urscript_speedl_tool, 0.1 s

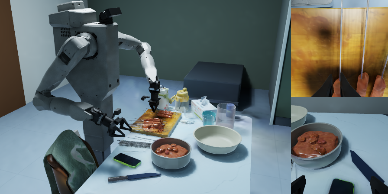R -105 726 1424, 88 34 -34, -36 -2 -93, 89. L 65 849 2022, -2 100 1, 40 0 92, 12. Camera 915, 0 34 94, 100 0 0

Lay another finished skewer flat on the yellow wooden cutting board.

speedl(in_tool([0.000, 0.000, 0.000, 0.00, 0.00, 0.00]), a=5) # right
rq_move(3) # right
speedl(in_tool([0.006, -0.173, -0.139, -0.03, -0.24, -0.23]), a=5) # left
rq_move(220) # left
